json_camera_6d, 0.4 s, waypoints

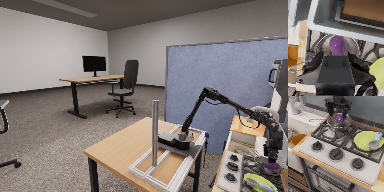R 557 272 619, 10 98 17, -43 20 -88, 46. Camera 477, 0 -98 -22
{"arm": {"position": [0.557, 0.272, 0.619], "rotation": [0.899, -0.018, -0.437, -0.425, 0.203, -0.882], "gripper": 0.046}}

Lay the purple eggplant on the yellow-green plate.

{"arm": {"position": [0.558, 0.309, 0.622], "rotation": [0.896, -0.025, -0.443, -0.430, 0.197, -0.881], "gripper": 0.048}}
